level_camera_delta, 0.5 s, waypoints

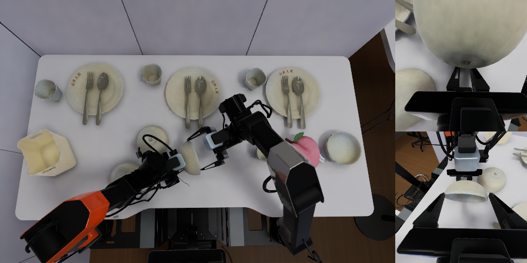R 16 748 103, -80 48 -36, -41 0 91, 94. L -30 838 79, 65 69 30, 42 0 -91, 22. Camera 850, 2 97 23, 100 -2 0

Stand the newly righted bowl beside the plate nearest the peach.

R472508486501501497499 L487500492499501500499
